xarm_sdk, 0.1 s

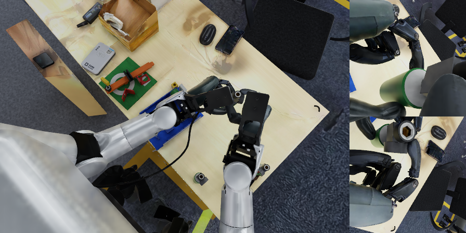R 474 -6 310, 28 93 -23, 96 -27 4, 18, tips 23 111 126, 3 135 136, -23 94 76, -48 99 82, -69 120 74. L 481 2 239, 35 -84 -41, -93 -34 -11, 33, tips 19 -63 79, 9 -139 139, -18 -102 65, -33 -120 76, -54 -128 64. Camera 180 -41 901, 23 20 -95, 66 -75 0
right.set_servo_cartesian([474.1, -5.8, 310.4, 170.3, -76.8, 83.5])
right.set_gripper_position(156)
right.move_thumb(22.8, 110.7, 126.3)
right.move_index(2.7, 134.9, 136.3)
right.move_middle(-22.6, 94.1, 76.0)
right.move_ring(-47.5, 98.8, 82.4)
right.move_little(-69.0, 120.5, 74.2)
left.set_servo_cartesian([480.7, 2.5, 239.2, -165.2, -65.2, -83.4])
left.set_gripper_position(233)
left.move_thumb(19.5, -62.7, 78.9)
left.move_index(9.4, -139.4, 139.1)
left.move_middle(-17.9, -101.5, 65.4)
left.move_ring(-32.9, -120.0, 75.8)
left.move_little(-54.1, -128.1, 63.9)

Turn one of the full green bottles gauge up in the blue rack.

right.set_servo_cartesian([474.1, -5.4, 310.2, 170.3, -76.7, 83.4])
right.set_gripper_position(0)
right.move_index(2.7, 134.5, 136.1)
left.set_servo_cartesian([480.7, 2.7, 239.0, -165.3, -65.3, -83.4])
left.set_gripper_position(359)
left.move_thumb(19.5, -62.9, 79.0)
left.move_index(9.3, -138.5, 138.8)
